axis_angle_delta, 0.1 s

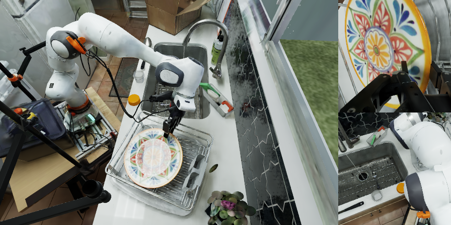R 590 234 129, 13 -52 -84, -18 82 -54, 36. Camera 889 0 849, -44 36 -82, 64 77 -1

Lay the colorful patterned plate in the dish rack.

position: -0.2 -0.3 -0.1; rotation: 0.13 0.99 0.08 0.3; gripper: 3.6
